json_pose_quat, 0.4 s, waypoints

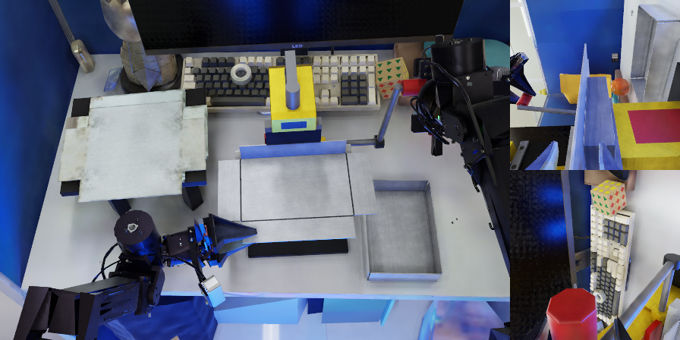R 560 -219 316, 76 1 -65, -65 0 -76, 40. L 400 61 151, 13 -99 0, 0 0 -100, 26. Camera 3 3 1011, 52 5 -85, -2 -100 -7
{"right": {"position": [0.560, -0.219, 0.316], "rotation": [0.301, -0.644, 0.639, -0.294], "gripper": 0.040}, "left": {"position": [0.400, 0.061, 0.151], "rotation": [0.047, -0.044, 0.705, -0.706], "gripper": 0.026}}

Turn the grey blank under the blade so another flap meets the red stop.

{"right": {"position": [0.560, -0.219, 0.317], "rotation": [0.301, -0.645, 0.638, -0.295], "gripper": 0.041}, "left": {"position": [0.401, 0.060, 0.152], "rotation": [0.048, -0.045, 0.705, -0.706], "gripper": 0.000}}
